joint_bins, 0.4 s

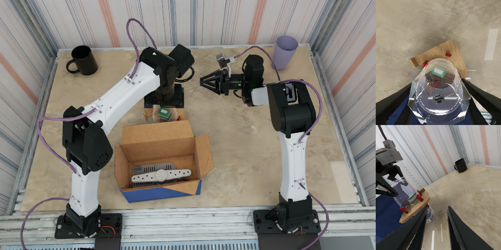R joints 10 135 78 49 -79 23, 465 -64 132, 4 100 -2, 86 -4 -50, 33. L joints -40 115 114 -81 -10 -39, 337 67 182, 21 7 -97, 1 -100 -7, 71. Camera -169 -2 936, 50 0 -87, -2 -100 -1

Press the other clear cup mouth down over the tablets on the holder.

128 128 128 128 128 128 96 128 128 129 128 128 128 141
